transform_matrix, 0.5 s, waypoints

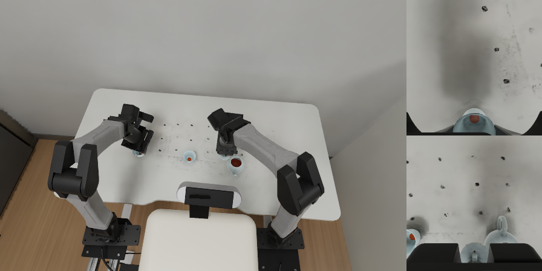R 298 -112 122, 33 -6 -94, -13 -99 2, 5. L 335 254 62, 27 -11 -96, -35 -94 0, 53. Camera -95 -11 954, 50 -1 -87, 2 -100 3
right matrix: 0.935 -0.125 0.333 0.298 -0.113 -0.992 -0.057 -0.112 0.337 0.016 -0.941 0.122; gripper: 0.005
left matrix: 0.895 -0.351 0.274 0.335 -0.334 -0.936 -0.108 0.254 0.294 0.005 -0.956 0.062; gripper: 0.053

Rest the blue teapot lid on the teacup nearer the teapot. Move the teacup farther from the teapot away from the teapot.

right matrix: 0.941 0.111 0.321 0.312 0.110 -0.994 0.022 -0.002 0.321 0.015 -0.947 0.100; gripper: 0.000
left matrix: 0.874 -0.392 0.287 0.351 -0.368 -0.920 -0.136 0.370 0.317 0.013 -0.948 0.075; gripper: 0.042
